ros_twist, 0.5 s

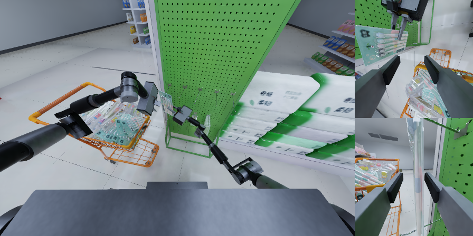R 724 54 800, 54 82 17, 83 -55 1, 34. L 602 133 919, 44 -12 -89, -86 23 -45, 39. Base. Camera 145 0 1358, 64 0 -77, 0 -100 0

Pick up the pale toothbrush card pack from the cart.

right_twist: {linear: {x: -0.004, y: -0.013, z: 0.028}, angular: {x: 0.01, y: -0.01, z: 0.00}}
right_gripper: {position: 0.034}
left_twist: {linear: {x: 0.000, y: 0.000, z: 0.000}, angular: {x: 0.00, y: 0.00, z: 0.00}}
left_gripper: {position: 0.040}
cmd_vel: {linear: {x: 0.000, y: 0.000}, angular: {z: 0.000}}
